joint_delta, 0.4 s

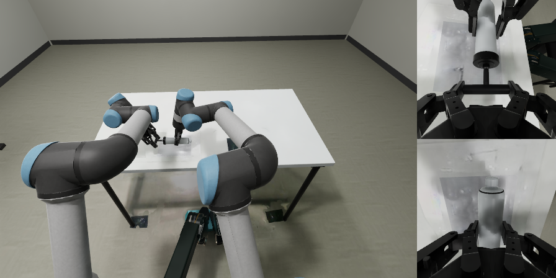R joints -163 -45 61 -109 -77 108, 697 175 70, 0 24 -97, -100 -1 0, 35. L joints -178 -49 70 -98 -122 92, 695 285 62, -17 -54 -83, -98 -1 20, 68. Camera -71 17 865, 70 -1 -72, -2 -100 0

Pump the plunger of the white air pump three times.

R500512518470501500465 L514502463542506514517
